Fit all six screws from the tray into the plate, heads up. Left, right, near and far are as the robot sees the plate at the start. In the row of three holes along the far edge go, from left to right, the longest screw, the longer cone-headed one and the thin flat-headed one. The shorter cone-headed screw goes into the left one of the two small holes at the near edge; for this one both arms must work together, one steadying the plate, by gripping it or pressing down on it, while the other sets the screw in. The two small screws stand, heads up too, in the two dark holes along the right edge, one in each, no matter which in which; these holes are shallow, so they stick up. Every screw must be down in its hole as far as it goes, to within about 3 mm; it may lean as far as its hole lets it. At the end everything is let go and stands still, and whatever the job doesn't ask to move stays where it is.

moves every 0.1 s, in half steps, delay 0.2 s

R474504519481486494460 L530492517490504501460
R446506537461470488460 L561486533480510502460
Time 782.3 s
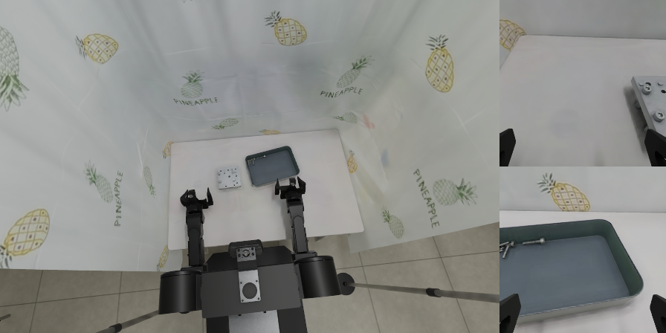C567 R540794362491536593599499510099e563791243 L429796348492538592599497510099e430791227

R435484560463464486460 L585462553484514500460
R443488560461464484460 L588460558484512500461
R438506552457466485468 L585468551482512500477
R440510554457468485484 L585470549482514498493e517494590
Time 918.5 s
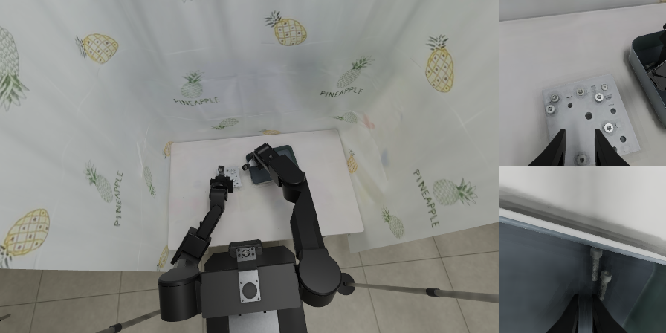C567 R503820393489598516447480582009e537726335 L463788362505567574600500493021e418783268

R477482512506508503500
R479482512506508503500
R475482509504506504500
R475482507501502506500
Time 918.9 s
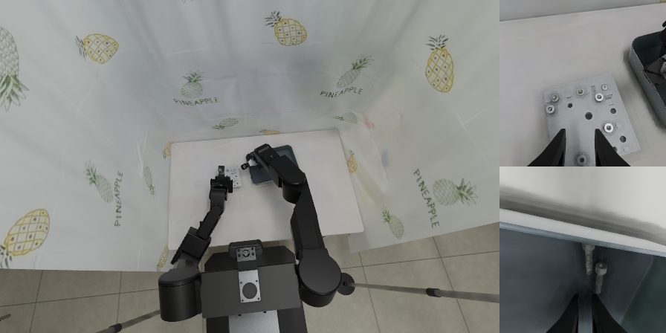C567 R504820394493598520452479585009e538727335 L463788362505567574600500493021e418783268

R475482507501500506500
R481482508
R481482508
R481482508
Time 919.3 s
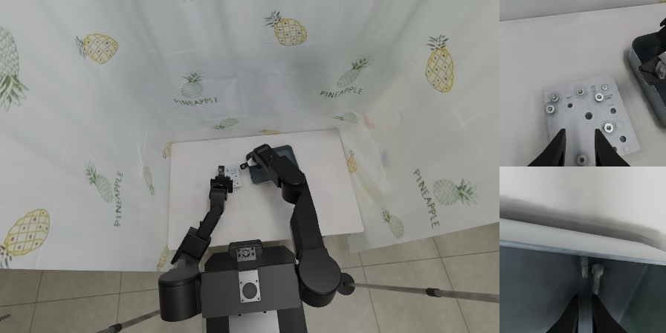C567 R503820394494598521454479586009e538727335 L463788362505567574600500493021e418783268

R485484508
R487490505
R493490505
R497490506
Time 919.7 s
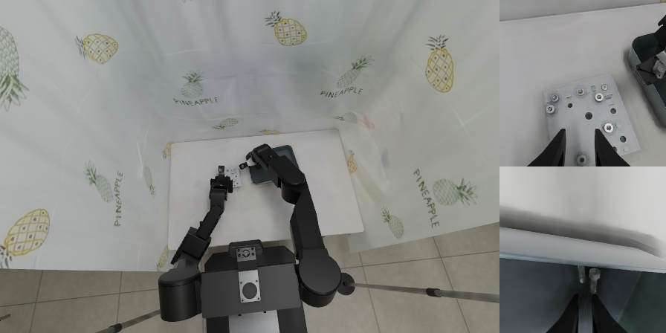C567 R502820394492598520454478586009e537727335 L463788362505567574600500493021e418783268

R500494504
hold
hold
hold
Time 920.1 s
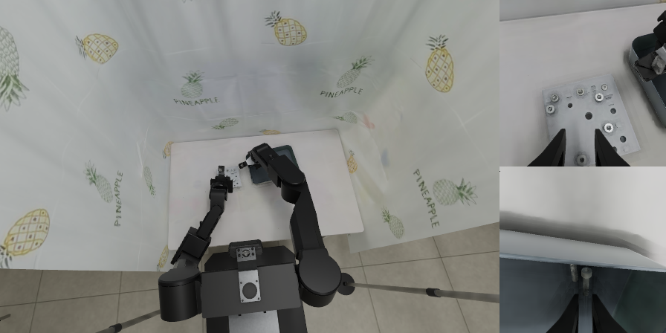C567 R501818395492597521455478586009e537727335 L463788362505567574600500493021e418783268

R498504500500504500500
R494506499502508500500
R494510497
R492514495
R499520494
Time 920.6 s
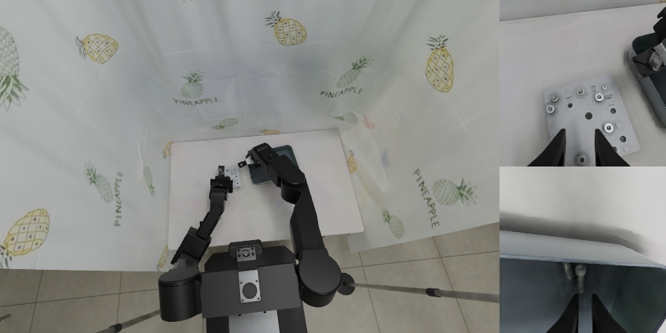C567 R501818396492597523457476587009e537727335 L463788362505567574600500493021e418783268

R501522492
R507520493
R509520491
R509516493
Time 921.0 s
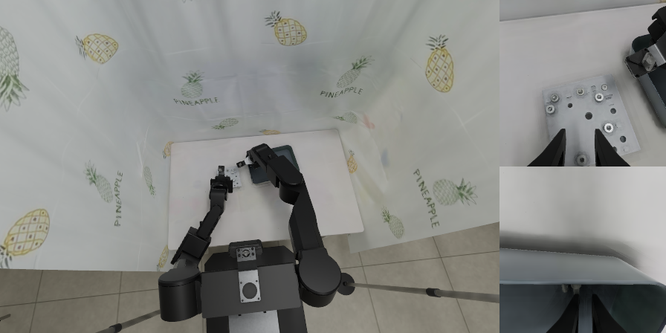C567 R498819395490597522459475588009e536728334 L463788362505567574600500493021e418783268

R507516491
R507516491
R507516491
R507516491
R507516491
R507516491
R507514491
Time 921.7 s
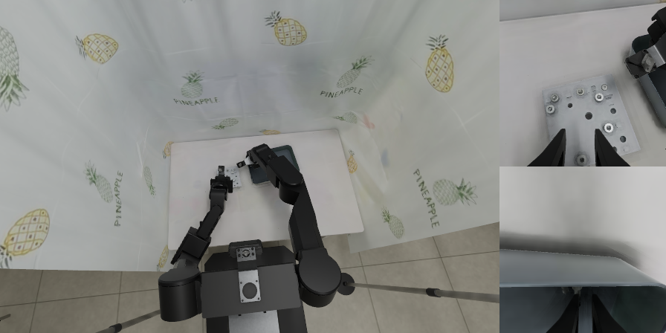C567 R499819396490597523459475588009e536728334 L463788362505567574600500493021e418783268

R507514491
R507514491
R505514490
R503514490
R505514490
R507514491
R505502492
R501492494
R502490496498500502507
R512490497498500502507
R512494501500500502505
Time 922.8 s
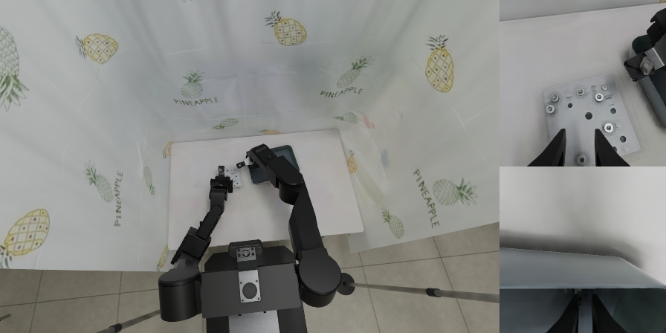C567 R499819395492597523457476587009e536728334 L463788362505567574600500493021e418783268

R500496504
R492496501
R494498501
R496498504
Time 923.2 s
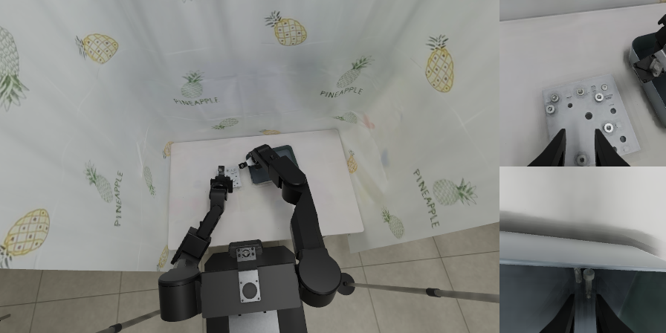C567 R502820394493597522457477588015e539728335 L463788362505567574600500493021e418783268

R496498504
R496500502
R494502501
R494504499
